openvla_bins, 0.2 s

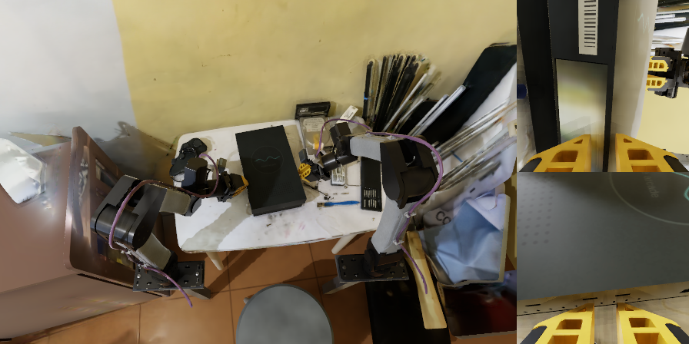R 149 7 969, -80 37 46, -11 -86 50, 10. L -48 41 932, 86 -9 50, 37 -56 -74, 12. Camera 915, 0 -48 -88

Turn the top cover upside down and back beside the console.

130 128 128 128 128 129 28 127 128 127 128 129 128 0
